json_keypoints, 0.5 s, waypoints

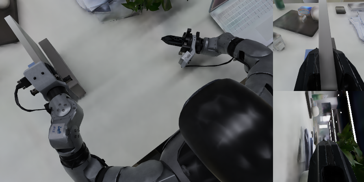R 325 -172 94, 73 68 2, 2 -6 100, 0. L 405 208 232, 95 0 -31, 0 -100 0, 18. Camera 90 121 771, 20 -14 -97, -59 -81 0
{"right": {"points": [237.1, -254.4, 91.3, 324.4, -171.8, 84.2, 324.8, -172.9, 104.2]}, "left": {"points": [291.4, 208.1, 270.2, 405.2, 189.1, 232.4, 405.4, 226.7, 232.6]}}

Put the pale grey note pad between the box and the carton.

{"left": {"points": [293.8, 207.8, 239.3, 404.6, 197.2, 193.2, 404.6, 217.2, 193.2]}}
